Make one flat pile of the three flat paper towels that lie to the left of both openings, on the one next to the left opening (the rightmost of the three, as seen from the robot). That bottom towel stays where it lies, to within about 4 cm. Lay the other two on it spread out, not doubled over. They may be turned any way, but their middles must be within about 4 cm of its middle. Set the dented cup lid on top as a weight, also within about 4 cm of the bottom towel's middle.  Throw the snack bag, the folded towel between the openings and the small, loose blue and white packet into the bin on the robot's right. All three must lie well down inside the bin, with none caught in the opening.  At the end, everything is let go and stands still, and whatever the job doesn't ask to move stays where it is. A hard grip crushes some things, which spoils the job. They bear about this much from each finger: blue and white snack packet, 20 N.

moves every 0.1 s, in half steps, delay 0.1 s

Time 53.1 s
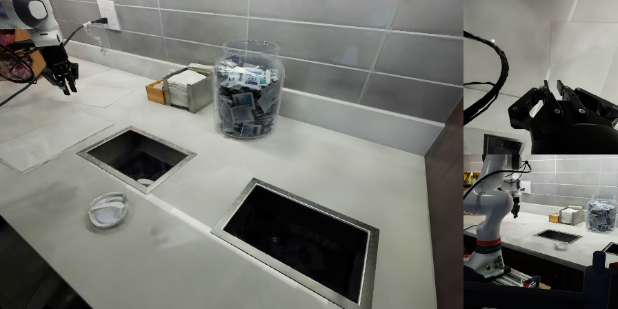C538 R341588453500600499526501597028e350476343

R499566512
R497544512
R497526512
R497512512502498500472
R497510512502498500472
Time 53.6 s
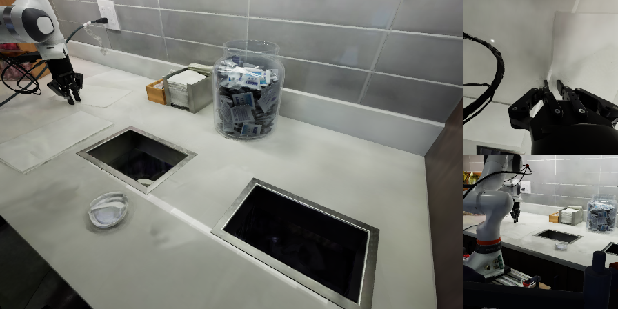C538 R341595453500600499526501597027e350479345

R497510510500498500474
R498512506500498500484
R500512506498498500491
R500510504498498500491
R500510502498498500491
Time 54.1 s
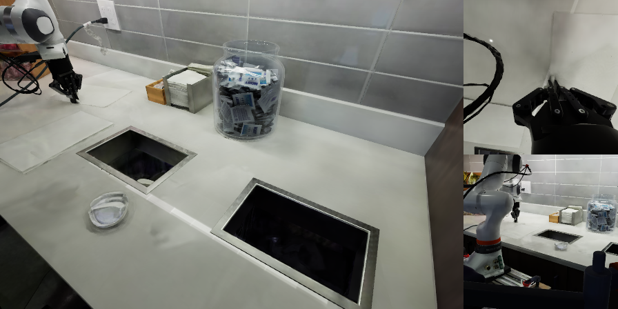C538 R341595455500600501525499597009e350480346

R502510500
R502508498
R502508496
R502508496
R502508494
R502508494
R502508494
R502508494
R502508494
R502508494
R502508494
R502508494
R502508494
R502508494
R502508494
R502508494
R502508494
R502478494
R502450494
R502394494
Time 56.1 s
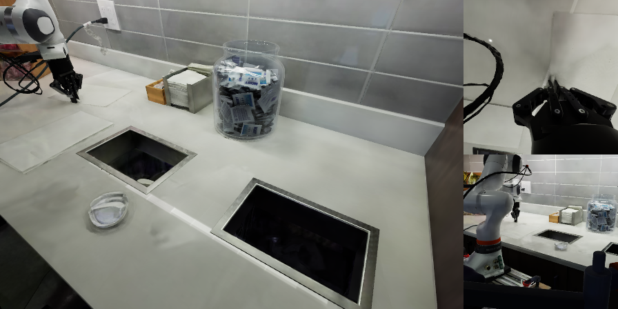C538 R341595456500600501525499597009e349479345

R501344492
R499300488
R497278482
R493280459
R493292441498498504491
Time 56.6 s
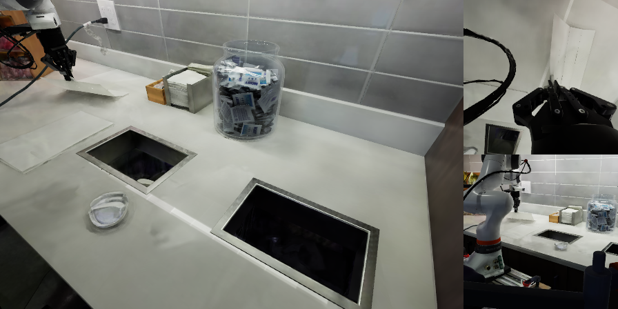C538 R342570458502600501525498597009e348474341

R491344411496464504491
R493388387496430504491
R492438355494406504491
R492470325494396504491
R496484307494390504491
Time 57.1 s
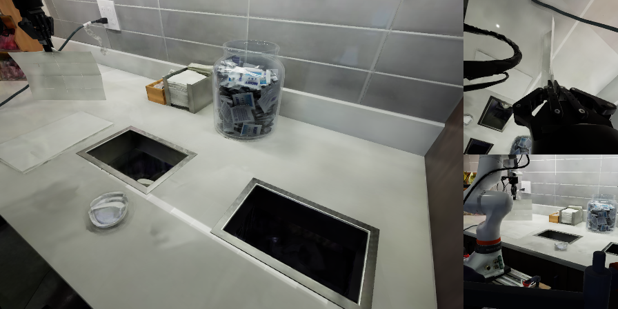C538 R341547448502600501491499600009e348461328

R496486299498388504491
R496486297502390504491
R498486297504390502491
R509494312504402502491
R520504327506414500491
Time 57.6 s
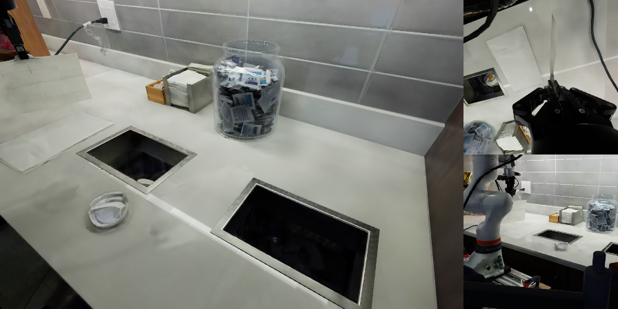C538 R340546420500600497428502569009e346449306

R554528356506446500491
R582552376506470500491
R605568394506488502491
R614576405506496502491
R611578413
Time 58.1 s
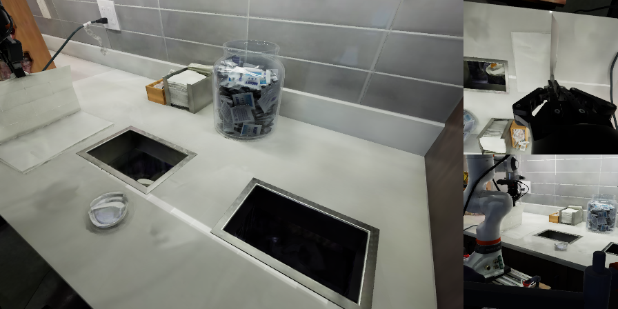C538 R354555399501600498411502545009e345445290

R605578416
R595584421
R588590427
R573600438
R562608447
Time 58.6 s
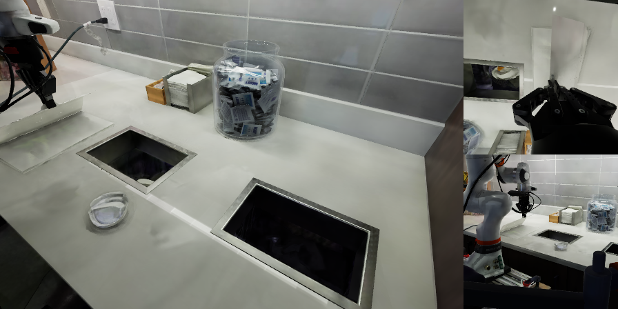C538 R372571389500600499411500545009e348445290

R548602458
R537592467
R526576474
R520562480
R514536481
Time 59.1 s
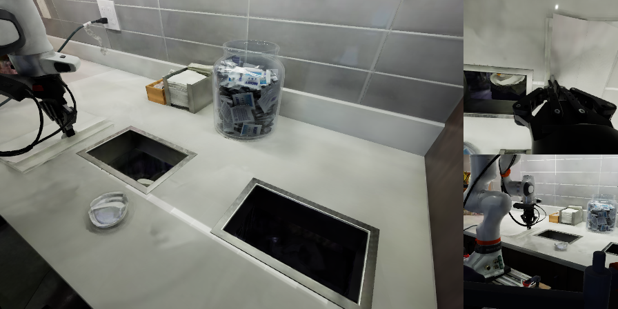C538 R379589384499600499411500545009e353447299

R509514483
R507498485
R507490485
R507490485502498498519
R507490485502498498519
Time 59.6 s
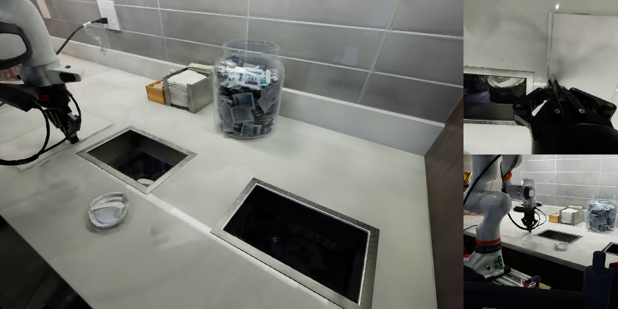C538 R380594384499600499411500545009e354448303

R505490484502500498519
R501490486502500498511
R497490490
R495490494
R494494498
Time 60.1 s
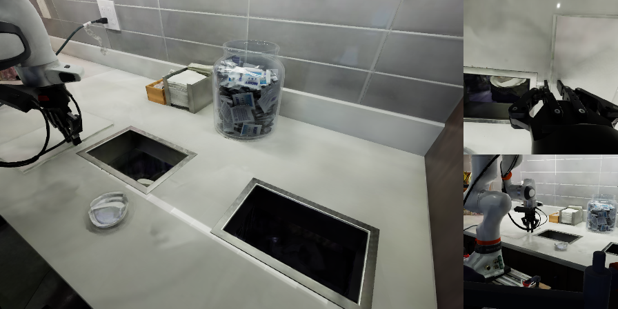C538 R381593382500600500410500544028e354448302

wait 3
R502504502
R502504502
R500504502
R500504502
R500504502
R500504502
R500504502
R500504502
R500502504
R500502504
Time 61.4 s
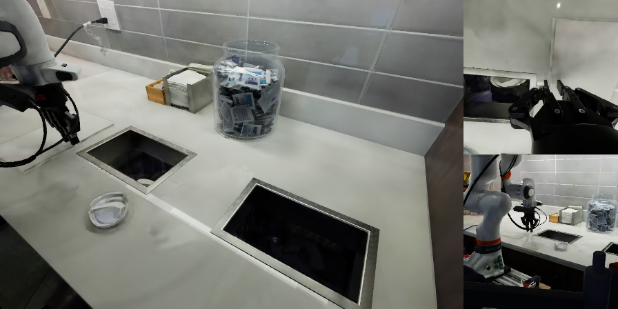C538 R381592381500600500410500544028e354447300

R502500504
R502500506
R502498506
R502498504
hold
hold
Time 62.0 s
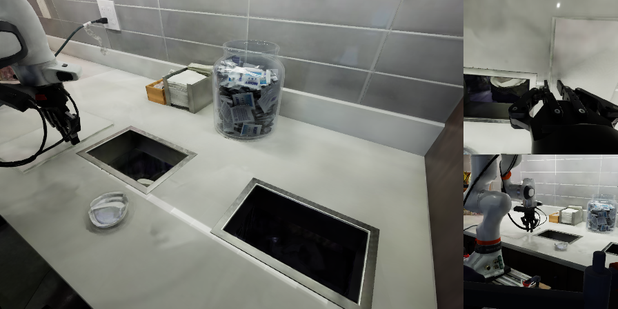C538 R381592382500600500411500545028e354447300

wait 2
R507476491
R515452483
R544432447500494500540
R573414412498486502540
R598426376498476502540
R608446352500470502540
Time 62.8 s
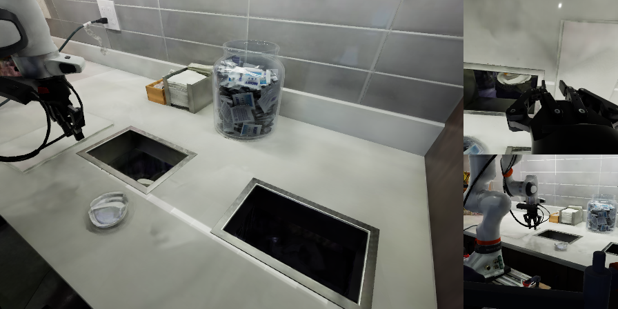C538 R388586378501600500410501543044e353446295

R607470340500466502539
R599484337500464502530
R595490343500464504521
R594492349500464504512
R594492355502464504500
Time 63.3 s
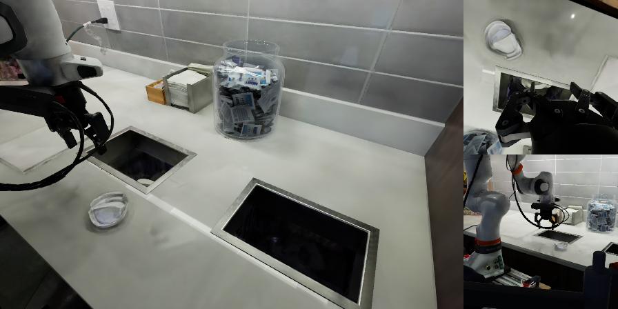C538 R415582349501600499403502524087e353444281

R592492359502464504500
R580492376502466504500
R569490391502470504500
R550488422502474502500
R537488445502478502500
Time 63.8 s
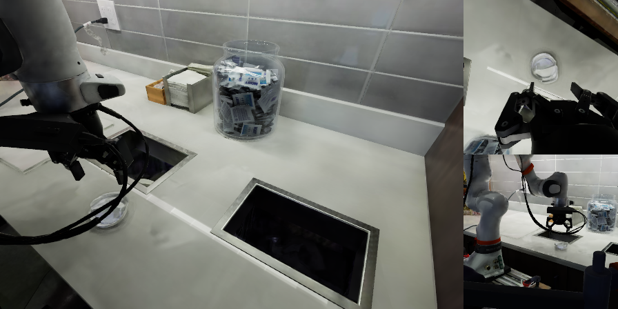C538 R433582326501600499400501508087e355444276

R519490469502484502500
R505492484502488504500
R497494492502492504500
R495496494500494504500
R495496494500494504500
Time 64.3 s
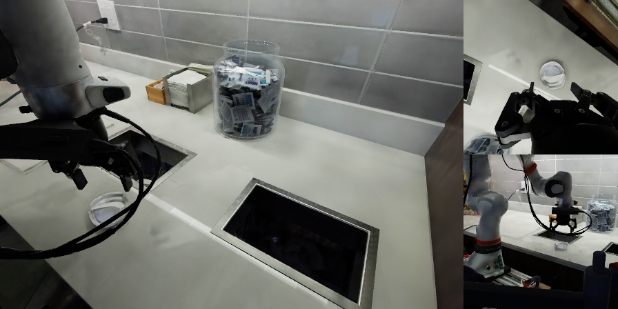C538 R436581323502600500400502504087e355445275

R495496494500494504500
R495496494
R496496496
R496496498
R496496500
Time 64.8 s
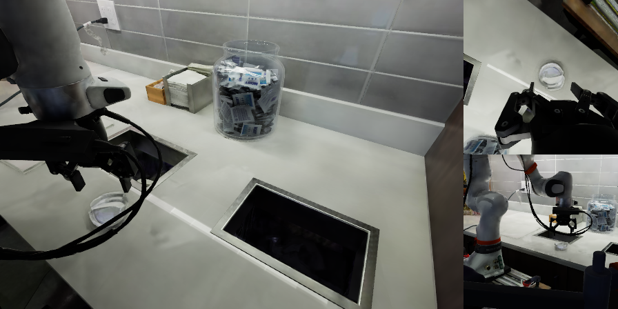C538 R436581322500600499400500501087e355445275

R496496502
R496496504
R498496504
R498498504
R498498502
hold
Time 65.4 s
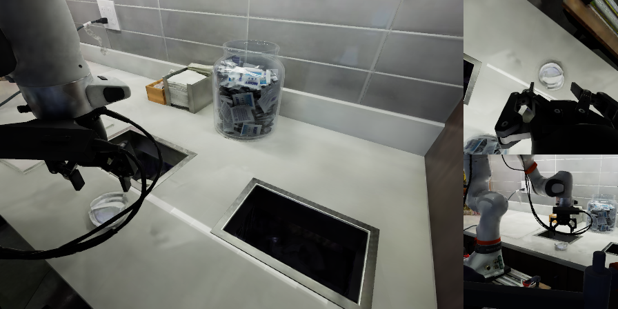C538 R436581322500600499400500501087e355444275

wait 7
R496520500500488500500
R494540502500476500500
R494554502500474500500
R500562504500476498500
R506566504500484496500
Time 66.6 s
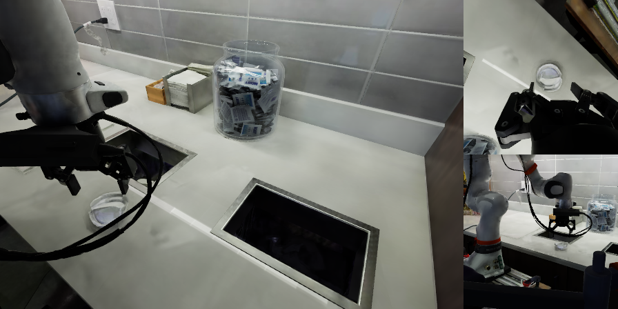C538 R433585322498600500401498490087e356445276

R509566507500490496500
R512564505500496496500
R514562505
R514546503498498494500
R514532503498498494500
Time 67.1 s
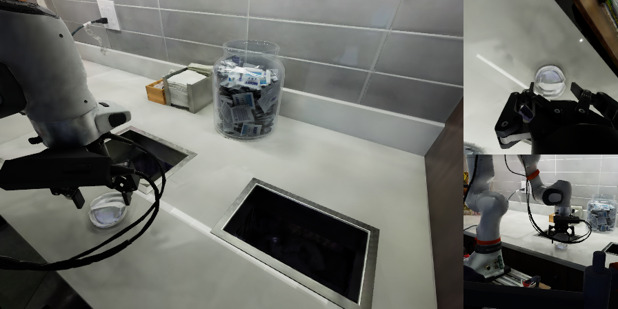C538 R433593322497600501401497486087e361446283

R514516503498500494500
R514502505
R514496505500500494460
R514490505500500494460
R514490505500500494460
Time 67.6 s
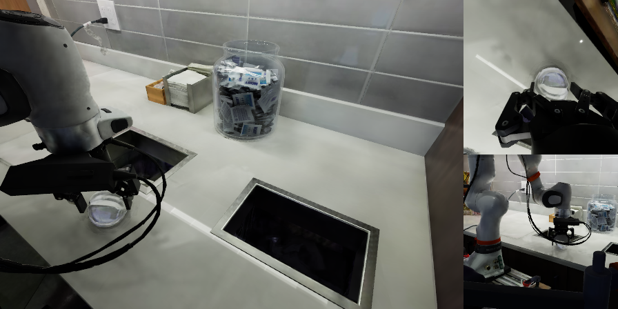C538 R433595322497600500401497486080e362446285

R514492505500500494460
R512494503498500494460
R512496503498500496460
R510498503498500496460
R508500501498500496463
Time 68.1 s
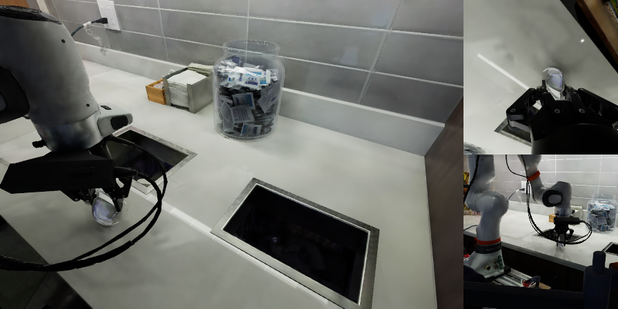C538 R435593323499600501401499485028e362446284

R500508496496500498471
R493516493494500500482
R494514496496502500484
R494514496496502502484
R494514496498502502484
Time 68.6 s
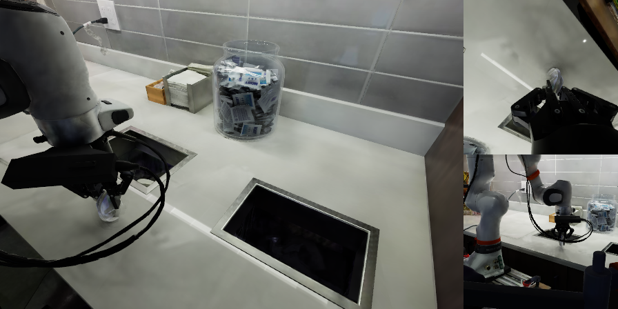C538 R435592323500600501401500485016e361446283

R494514496
R494514496
R494514496
R494514496
R488486501
R481460507
R455428536498502496490
R430396567503502490490
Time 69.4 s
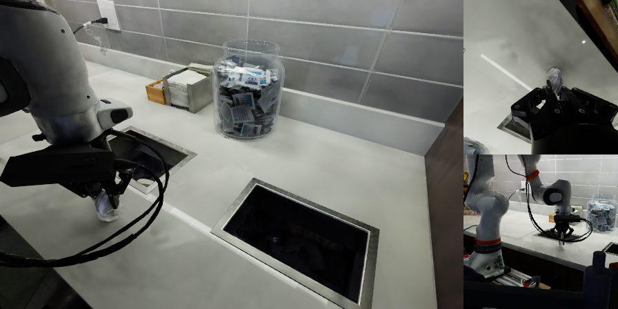C538 R434591323500600499401500485016e360445282

R401404604508500479490
R380426623510500471490
R365454626511502467490
R365472628511502465490
R371482630511502463490
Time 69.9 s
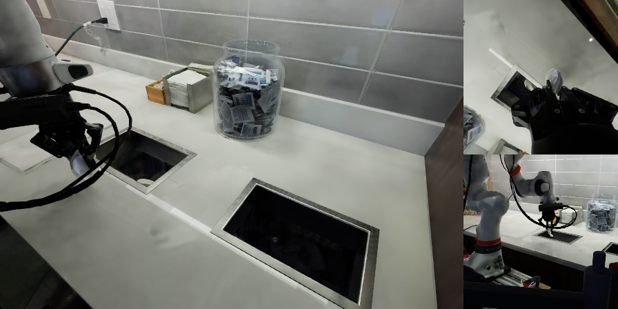C538 R415581343513599499402513485016e348444273

R377484633511502463490
R381484637513502463490
R382486639513500463490
R386488645511500465490
R387490651509502467490
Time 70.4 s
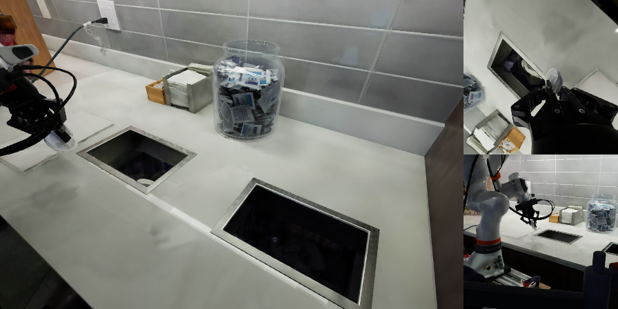C538 R389579365537593504408537485016e340444278

R398502646506504470490
R404514645506504474490
R424538618503504484490
R442558594502504494490
R467562566
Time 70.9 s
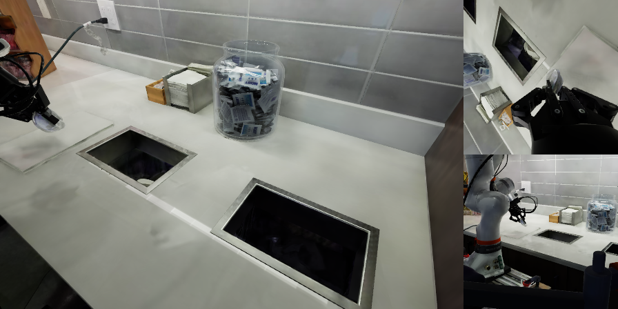C538 R370581386554584509417555486016e343446293

R484558545
R491536533
R496514528
R498498526
R500490524
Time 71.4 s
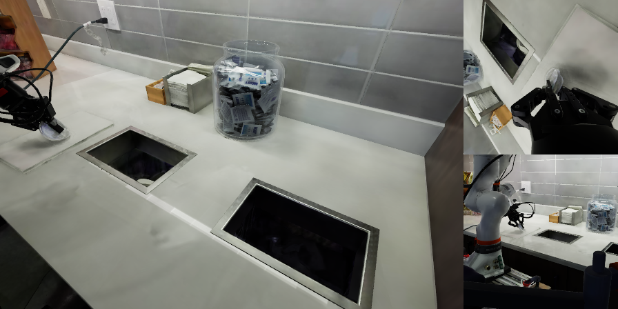C538 R367590390553584507417554487016e350449306

R500490522
R500490520
R499492516
R497496510
R496500506
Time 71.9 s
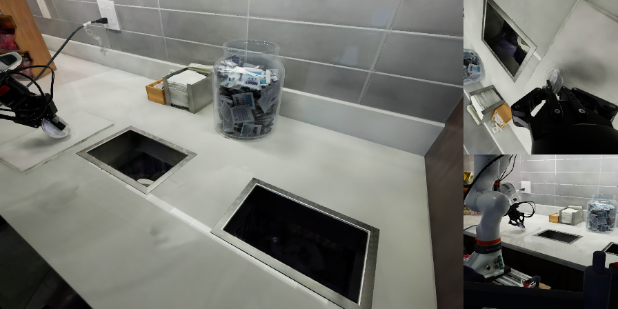C538 R368589392554584508417554488016e350449307

R496502502
hold
hold
hold
hold
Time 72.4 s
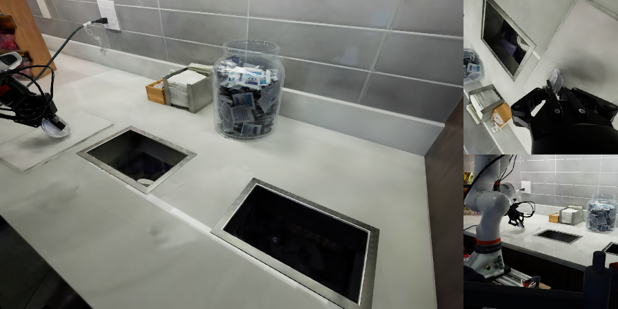C538 R367589393554584508417554488016e351450307

hold
R502498498500500500540
R502496498500500500540
R502494498500500500540
R502494498500500500540
R502492498500500500540
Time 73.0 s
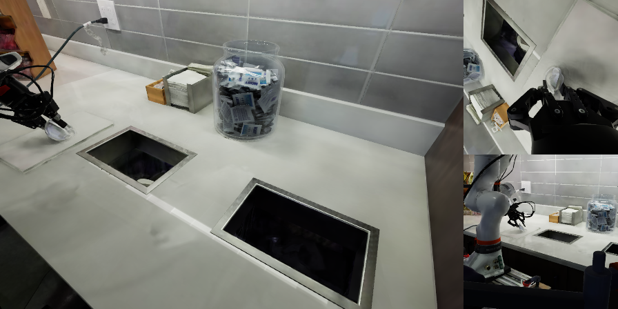C538 R367589393554584508417554488038e351450307

R502492498500500500540
R502492498500500500536
R502492498500500500527
R502492496500500500517
R502492496500500500508
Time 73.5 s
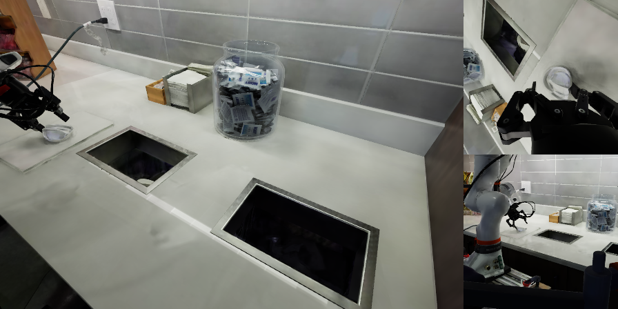C538 R367589393554584508417554488083e351449307

R502492496
R500494496
R500496494
R500498494
R500500494
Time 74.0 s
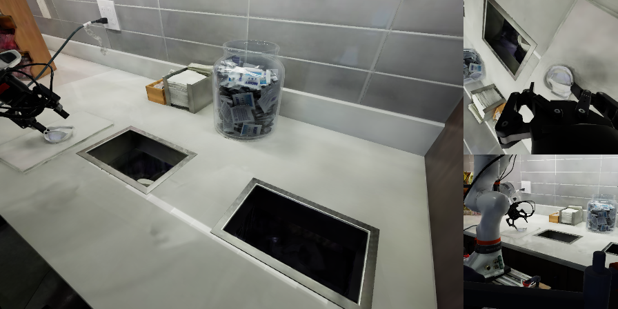C538 R367588393554584508417554489087e350449307

R500502494
R500502494
R500502496
hold
hold
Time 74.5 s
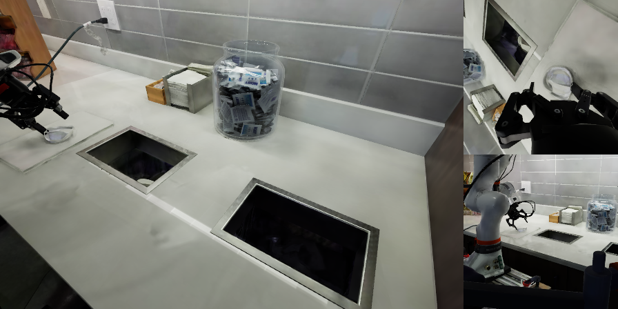C538 R367588392554584508417554488087e350449306

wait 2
R480494498
R462488495
R452466494500500506500
R450444492499500510500
R460406495496498524500
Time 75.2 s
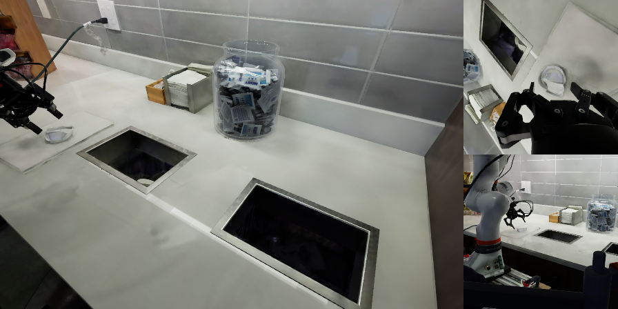C538 R362586392551586507415551488087e348448304

R468378495497498538500
R480370500498496544500
R492376503502496546500
R496406500501496538500
R496434494498496530500
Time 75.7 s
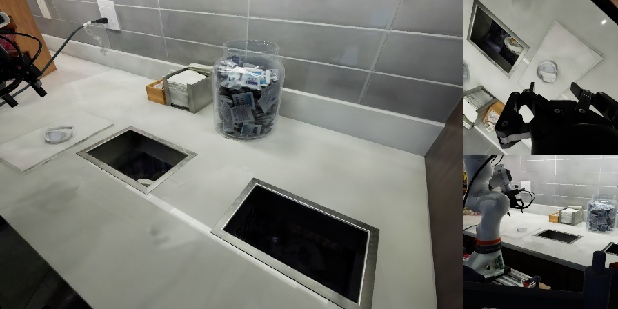C538 R357566392527596503405528487087e338445287

R492466495497498518500
R490486499497498510500
R490496501496500506500
R492500501
R494500502
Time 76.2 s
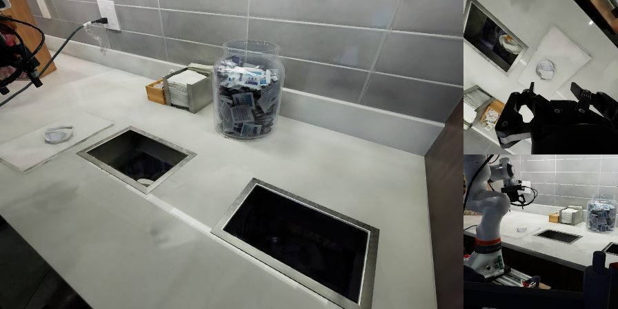C538 R357560391518598504403519486087e336444281

R494500504
R496500506
R495500508
R497502508
R500504506
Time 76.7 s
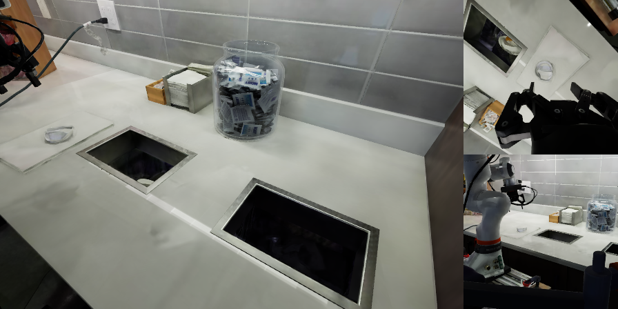C538 R357560390517598503403518486087e337444281

R500504504
hold
hold
hold
hold
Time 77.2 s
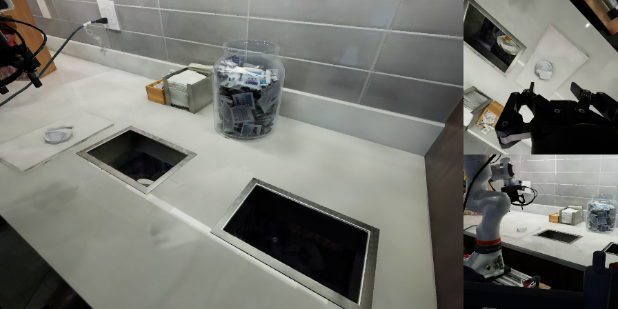C538 R356560391516599502402517486087e338444282

hold
hold
hold
hold
hold
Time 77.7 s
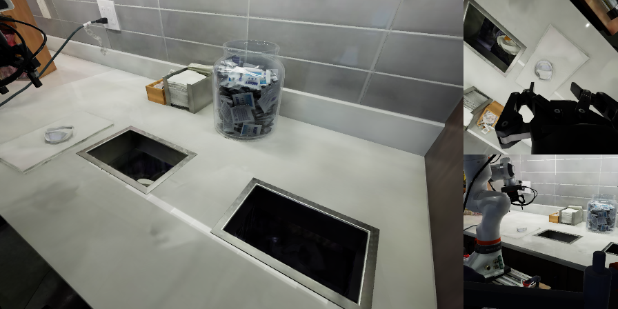C538 R356560391516599502402517486087e338444282

hold
hold
hold
hold
hold
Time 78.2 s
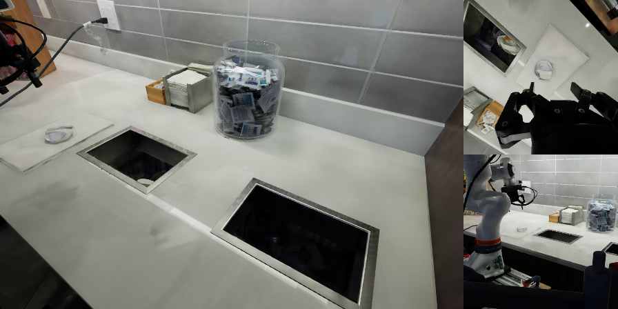C538 R356560391516599502402517486087e338444282

done
